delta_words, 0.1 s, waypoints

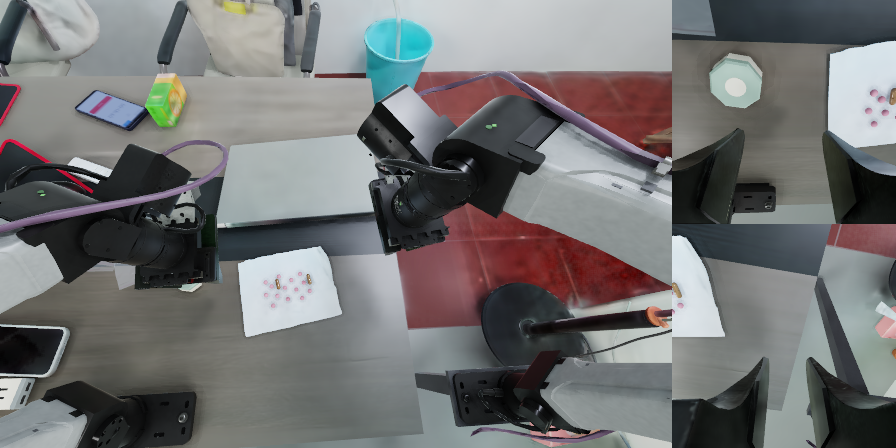R 106 432 171, -9 97 22, 98 4 21, 31. L -219 492 132, 4 98 21, 99 -6 10, 65. Camera 564, 2 90 43, 100 -3 0

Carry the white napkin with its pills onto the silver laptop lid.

R left 14 down 13 near 1 tipaway 3 cw 3 open 1 L right 12 up 3 near 4 tipnear 1 ccw 1 close 35
